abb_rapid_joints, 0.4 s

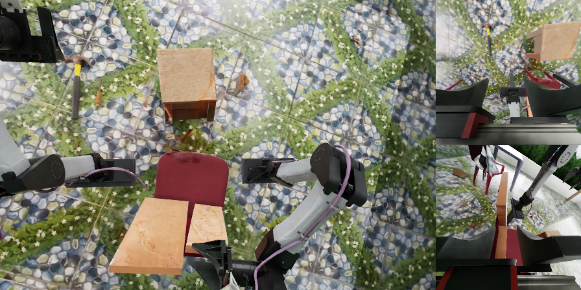R joints 151 83 51 17 68 -8, -226 -4 243, 13 99 -10, 92 -9 38, 52. L joints 11 85 111 -88 5 9, 269 353 324, 47 1 -88, 0 -100 -1, 87. Camera 3 23 865, 11 -14 -98, -1 -99 14
T_ROB_R: MoveAbsJ [151.1,82.9,50.6,17.0,68.2,-8.1], vmax, fine, tool0;
T_ROB_R: g_MoveTo 52.5;
T_ROB_L: MoveAbsJ [10.8,84.7,110.9,-88.2,4.7,9.5], vmax, fine, tool0;
T_ROB_L: g_MoveTo 87.0;

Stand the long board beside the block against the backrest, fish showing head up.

T_ROB_R: MoveAbsJ [148.5,69.4,46.2,5.9,65.6,6.2], vmax, fine, tool0;
T_ROB_R: g_MoveTo 52.7;
